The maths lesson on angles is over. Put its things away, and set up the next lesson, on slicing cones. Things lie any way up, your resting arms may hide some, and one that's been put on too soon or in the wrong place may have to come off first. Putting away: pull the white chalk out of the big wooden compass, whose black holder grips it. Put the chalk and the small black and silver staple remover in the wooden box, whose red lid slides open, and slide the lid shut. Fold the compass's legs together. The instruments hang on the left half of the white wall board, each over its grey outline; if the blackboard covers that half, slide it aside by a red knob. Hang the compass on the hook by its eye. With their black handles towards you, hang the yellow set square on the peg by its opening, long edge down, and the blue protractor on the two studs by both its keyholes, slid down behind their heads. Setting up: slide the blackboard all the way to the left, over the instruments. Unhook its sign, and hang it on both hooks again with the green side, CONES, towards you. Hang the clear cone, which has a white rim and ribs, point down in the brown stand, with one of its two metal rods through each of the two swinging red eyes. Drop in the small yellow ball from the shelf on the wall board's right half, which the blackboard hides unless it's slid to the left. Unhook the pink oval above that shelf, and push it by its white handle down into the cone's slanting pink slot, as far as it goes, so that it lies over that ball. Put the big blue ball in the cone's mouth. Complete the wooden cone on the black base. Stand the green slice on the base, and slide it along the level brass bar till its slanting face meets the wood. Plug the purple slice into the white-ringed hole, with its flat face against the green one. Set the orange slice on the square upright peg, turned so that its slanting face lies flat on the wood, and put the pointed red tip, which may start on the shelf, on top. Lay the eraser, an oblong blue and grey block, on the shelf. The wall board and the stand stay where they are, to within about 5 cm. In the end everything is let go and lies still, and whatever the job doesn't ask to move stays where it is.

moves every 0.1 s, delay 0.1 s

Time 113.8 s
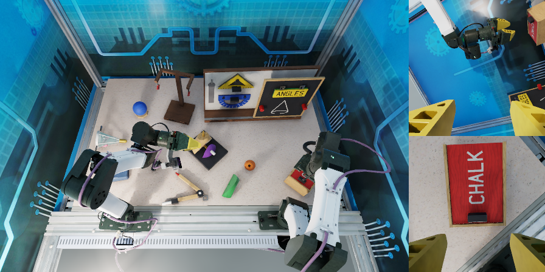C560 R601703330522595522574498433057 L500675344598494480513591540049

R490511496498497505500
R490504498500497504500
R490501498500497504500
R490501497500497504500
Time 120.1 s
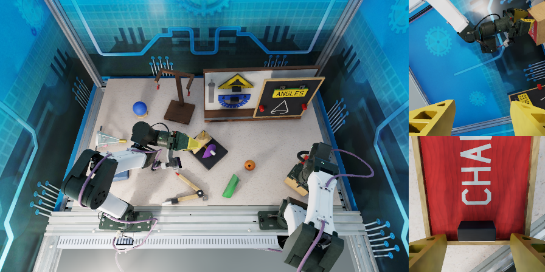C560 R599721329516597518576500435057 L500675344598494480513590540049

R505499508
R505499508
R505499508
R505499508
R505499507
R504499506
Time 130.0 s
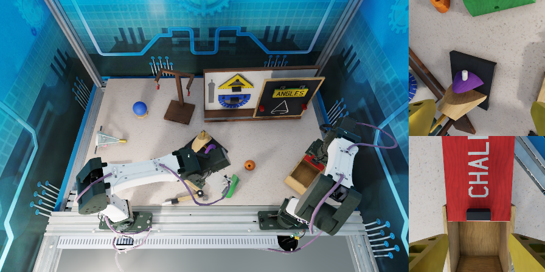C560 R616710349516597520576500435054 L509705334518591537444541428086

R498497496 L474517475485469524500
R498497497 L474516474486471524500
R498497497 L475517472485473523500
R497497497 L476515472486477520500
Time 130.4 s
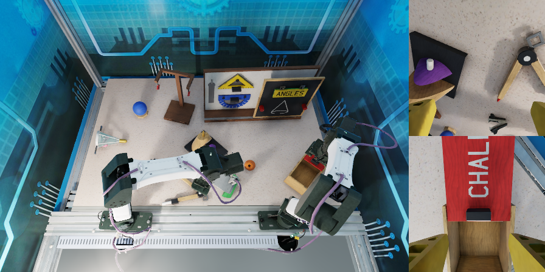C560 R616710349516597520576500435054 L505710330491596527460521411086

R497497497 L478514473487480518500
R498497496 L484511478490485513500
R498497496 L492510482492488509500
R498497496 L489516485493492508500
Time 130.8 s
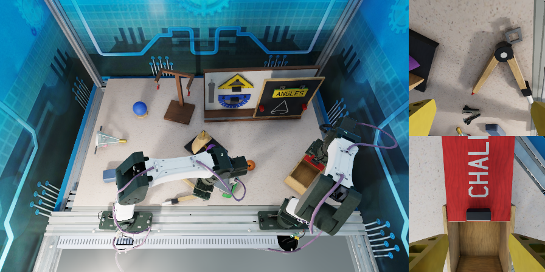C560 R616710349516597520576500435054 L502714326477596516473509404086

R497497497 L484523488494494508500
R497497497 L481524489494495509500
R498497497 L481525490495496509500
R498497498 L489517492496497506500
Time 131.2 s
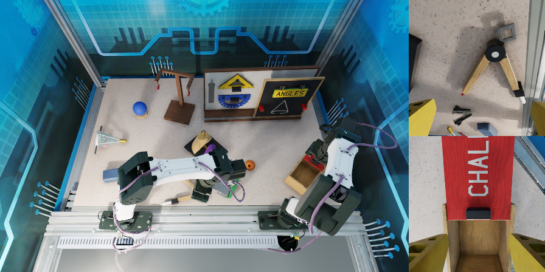C560 R615710348516597519576500435054 L498718323471595511477505403086

R498498498 L492513493496497504500
R499498498 L494510493496497504500
R499498498 L493509493496497504500
R498498498 L493509493497498504500
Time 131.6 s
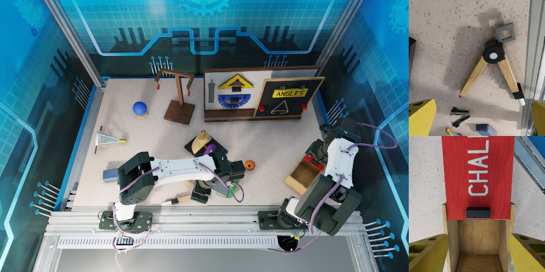C560 R615710348516597519576500435054 L498720323471595511478504403086

R499498498 L493509493497498505500
R499498498 L492508493497498505500
R499498498 L492508493497497505500
R498498498 L492508494497497505500
R498498498 L492508493497498505500
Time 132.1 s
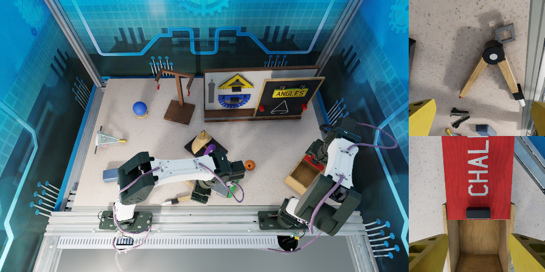C560 R615710348516597519576500435054 L498720323471595511478505403086

R499498498 L492508493496498505500
R499499498 L492508493496498505500
R499499498 L492508493496498505500
R499499499 L492508493496498505500
R499499499 L492508493496498505500
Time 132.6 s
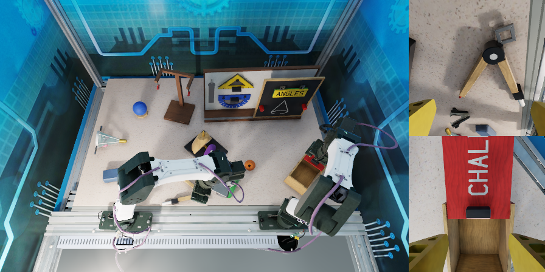C560 R615710348516597519576500435054 L498720323471595511478505403086

R499499499 L493507494497498505500
R499499499 L493505495498498504500
R499499499 L495502497499499503500
R499499499 L495500497
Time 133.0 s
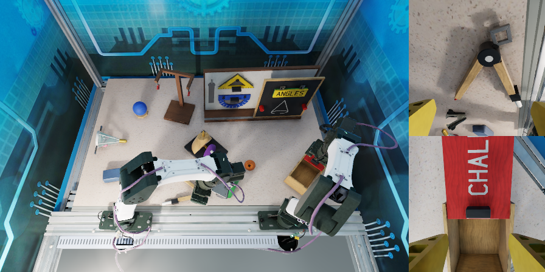C560 R615710348516597519576500435054 L497722322469595508479502402086

L496499498
L496499498
L496499498
L496499498
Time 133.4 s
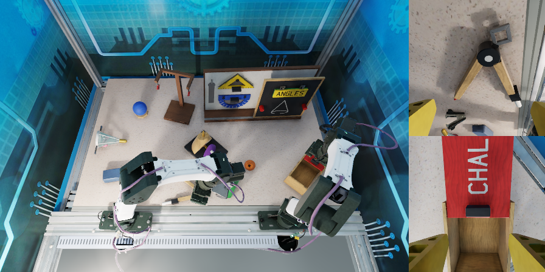C560 R615709348516597519576500435054 L497722322469595508479502402086

L496499498
L496499498
L496499498
L496499498
L497500499
L498500499
hold
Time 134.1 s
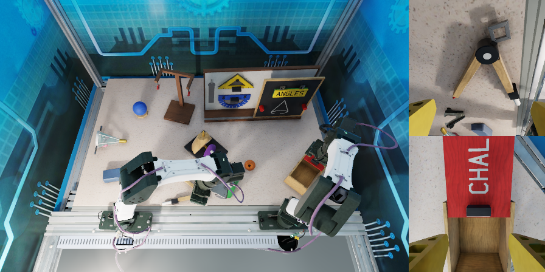C560 R615709348516597519576500435054 L496722322467594508480501402086

hold
L501507501500500499500
L504514502500501497500
L500526502500501496500
L500533503500502495500
L503527504501502494500
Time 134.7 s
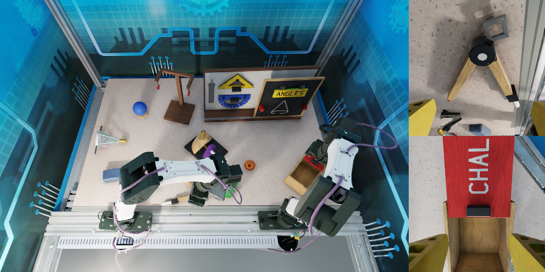C560 R615709348516597519576500435054 L493726320465593507480499402086

L506522507501502493500
L507519508501502493500
L503519508501502494500
L504516507501502495500
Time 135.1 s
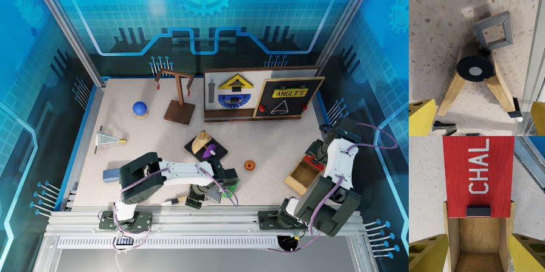C560 R615709348516597519576500435054 L490733320465593506480499402086

L506513507501502495500
L507511507501502494500
L505511507500502495500
L505510507500502496500
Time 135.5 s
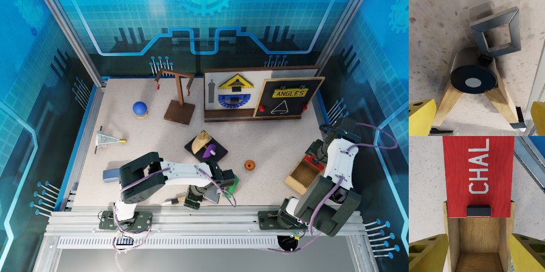C560 R615709348516597519576501435054 L489737320465594506481499402086

L505508506500502496500
L504509505500503496500
L502509504500503497500
L504507505500502496500
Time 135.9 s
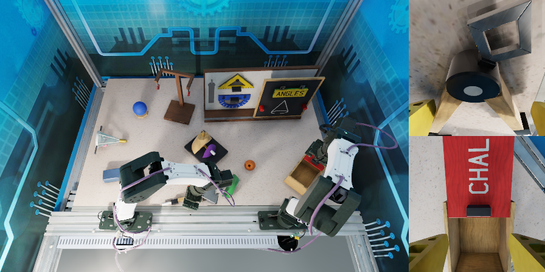C560 R615709348516597519576501435054 L487739320465593506481499402086

L507504506501502496500
L508503506501502496500
L508502505501502496500
L508502505501502496500
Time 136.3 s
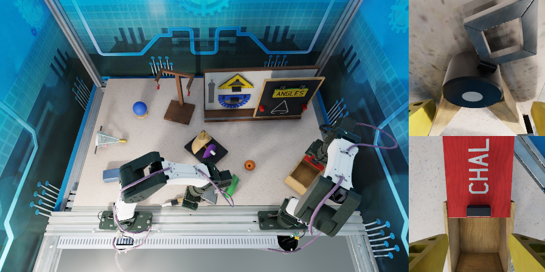C560 R615709348516597519576501435054 L487740320465594506481499402086

L508502505501502496500
L508502505501502496500
L507502505501502496500
L506502505500502497500
L504501504
L503500504
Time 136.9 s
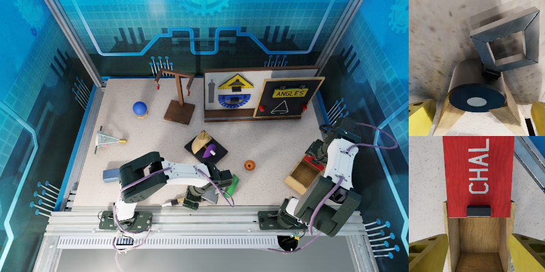C560 R615709348516597519576501435054 L488740321467594506480499402086

L503501504500501498491
L503501504500501498491
L503501503500501498482
L503501502500501498482
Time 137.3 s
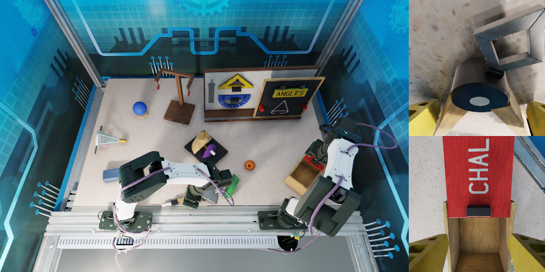C560 R615709348516597519576501435054 L488740321467594506480499402075

L503501502500501498482
L503501502500501498482
L503501502500501498482
L504500502500501498482
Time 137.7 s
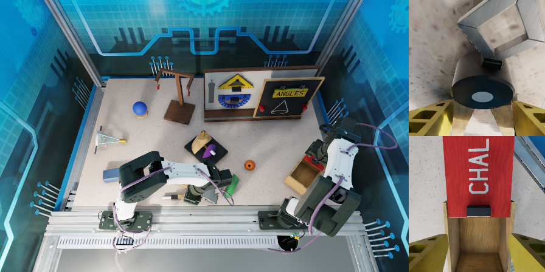C560 R615709348516597519576501435054 L488740321467594507479499402048

L503501502500501498482
L503501501500500498482
L503501501500500498482
L503501501500500499483
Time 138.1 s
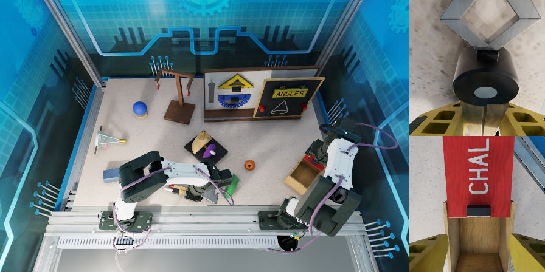C560 R615709348516597519576501435054 L488740321467594507479499402026

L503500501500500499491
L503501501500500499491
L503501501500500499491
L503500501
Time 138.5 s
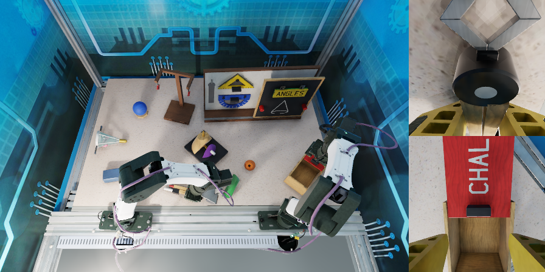C560 R615709348516597519576501435054 L488740321467594507479499402026

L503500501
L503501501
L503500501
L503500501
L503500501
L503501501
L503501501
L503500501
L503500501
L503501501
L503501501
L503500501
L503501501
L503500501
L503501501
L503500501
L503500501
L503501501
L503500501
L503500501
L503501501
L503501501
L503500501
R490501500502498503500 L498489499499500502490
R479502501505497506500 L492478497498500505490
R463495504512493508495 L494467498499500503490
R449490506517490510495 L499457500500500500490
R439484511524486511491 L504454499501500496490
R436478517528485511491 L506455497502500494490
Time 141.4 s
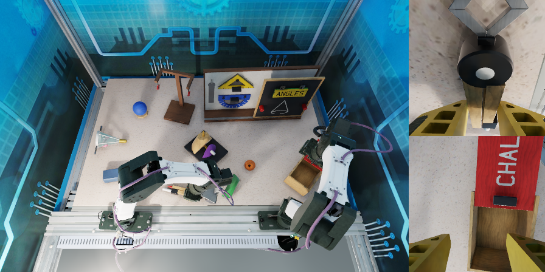C560 R604704350510593534581512443049 L487735321465593506479498402022

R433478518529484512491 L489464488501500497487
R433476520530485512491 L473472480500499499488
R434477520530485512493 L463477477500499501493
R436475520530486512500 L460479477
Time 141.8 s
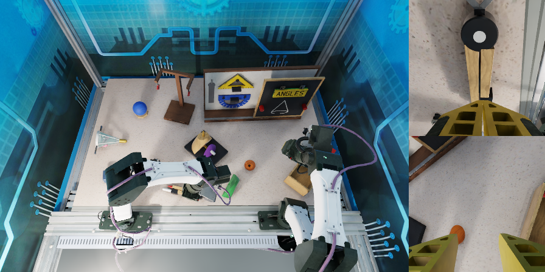C560 R585697352494582557588531463037 L486728320469595507479500402000

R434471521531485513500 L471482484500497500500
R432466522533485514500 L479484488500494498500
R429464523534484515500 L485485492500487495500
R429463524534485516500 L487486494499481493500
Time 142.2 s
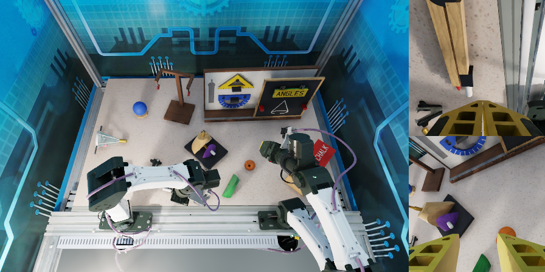C560 R560690352467562572587549498034 L477724315469595506480500402000

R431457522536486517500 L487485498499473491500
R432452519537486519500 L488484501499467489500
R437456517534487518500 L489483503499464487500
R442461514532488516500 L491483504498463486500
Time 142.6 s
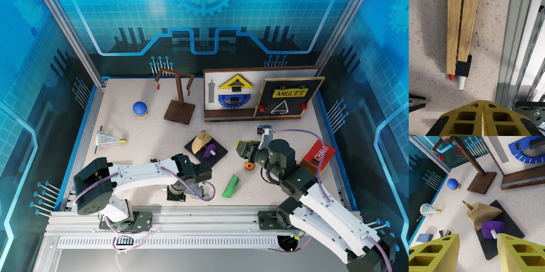C560 R533684353439534572574557536034 L473721315478598499505500400000

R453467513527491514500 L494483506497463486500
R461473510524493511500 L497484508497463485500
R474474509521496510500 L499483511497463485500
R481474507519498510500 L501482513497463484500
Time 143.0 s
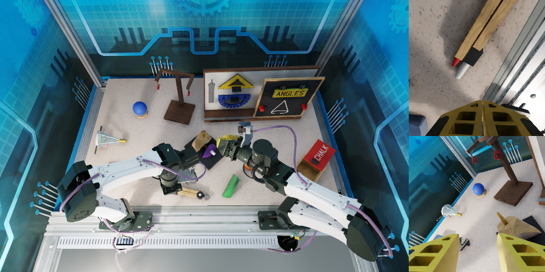C560 R518682355428520567564556552034 L471717318490599492537496407000

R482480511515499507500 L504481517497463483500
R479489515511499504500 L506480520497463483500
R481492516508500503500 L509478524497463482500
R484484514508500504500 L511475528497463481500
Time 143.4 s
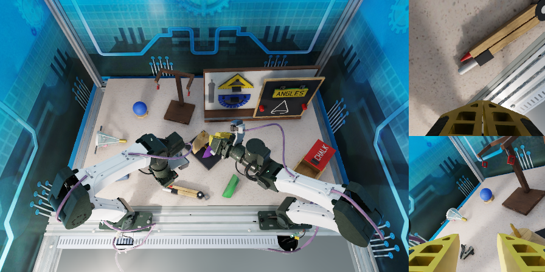C560 R510683358425514565561554558034 L468714324508599487571485431000

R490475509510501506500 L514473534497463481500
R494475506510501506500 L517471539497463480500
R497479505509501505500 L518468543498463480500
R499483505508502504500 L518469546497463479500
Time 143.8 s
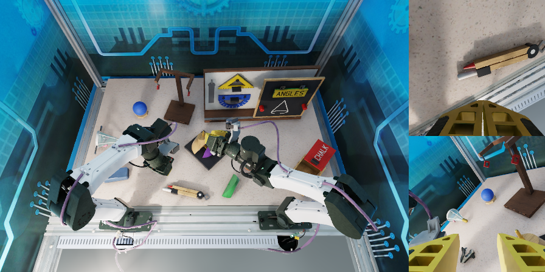C560 R507682360425512564560554559034 L467709332526596488589471464000

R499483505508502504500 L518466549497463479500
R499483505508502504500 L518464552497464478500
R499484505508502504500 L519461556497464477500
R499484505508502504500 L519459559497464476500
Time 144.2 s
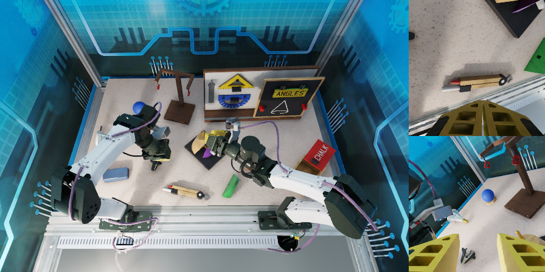C560 R507682360424512564559554560034 L469704343542591494591458497000

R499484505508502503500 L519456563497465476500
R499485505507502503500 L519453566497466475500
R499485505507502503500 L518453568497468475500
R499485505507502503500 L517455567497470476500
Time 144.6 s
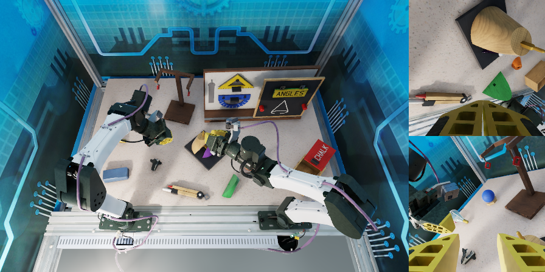C560 R507681360424511564559554560034 L471695362559580508574442535000

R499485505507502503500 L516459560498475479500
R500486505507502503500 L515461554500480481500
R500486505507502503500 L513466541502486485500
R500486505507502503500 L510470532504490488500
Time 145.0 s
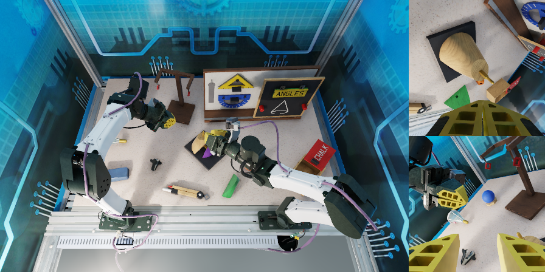C560 R506681360424511565559554560034 L474689378567571519553435555000

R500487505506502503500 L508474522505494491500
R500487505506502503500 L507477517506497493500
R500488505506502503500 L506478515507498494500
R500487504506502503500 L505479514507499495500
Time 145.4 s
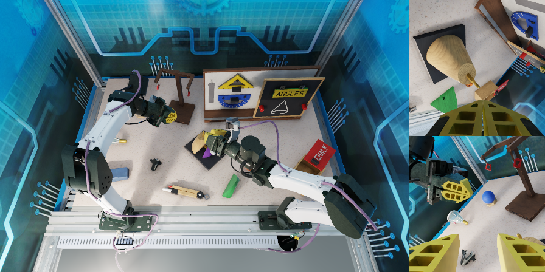C560 R506681360424510565559553561034 L475687381569569522546434560000

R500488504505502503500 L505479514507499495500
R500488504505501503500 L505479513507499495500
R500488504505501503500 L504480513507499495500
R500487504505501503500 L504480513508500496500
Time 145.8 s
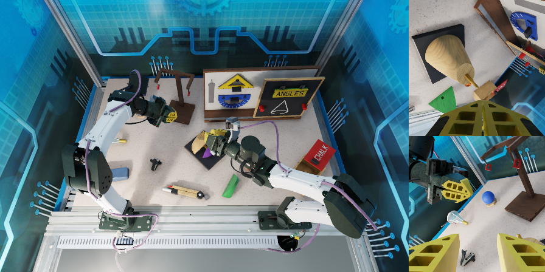C560 R506681360425510565559553561034 L475687381569568522546434560000

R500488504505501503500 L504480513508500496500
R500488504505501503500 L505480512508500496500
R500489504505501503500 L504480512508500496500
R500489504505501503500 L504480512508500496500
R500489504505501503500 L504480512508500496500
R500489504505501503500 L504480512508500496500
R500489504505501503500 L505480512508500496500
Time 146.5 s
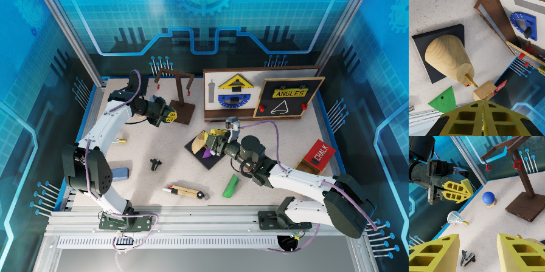C560 R506680360424510565559553561034 L475687382570568522545434560000

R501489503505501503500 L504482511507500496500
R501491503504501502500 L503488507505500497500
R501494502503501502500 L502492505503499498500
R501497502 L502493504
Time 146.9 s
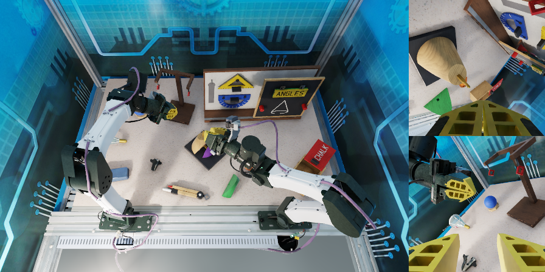C560 R506678361424506565558552563034 L476684384571566525544431557000

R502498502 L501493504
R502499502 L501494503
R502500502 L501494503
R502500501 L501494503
